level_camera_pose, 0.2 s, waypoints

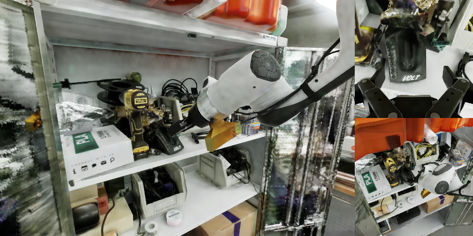R 9 166 567, -46 57 68, 75 -16 64, 88. Camera 572, 0 21 98, 100 0 0
R502542392454557568575484564088

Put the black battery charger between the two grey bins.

R493548396455557569576483563088
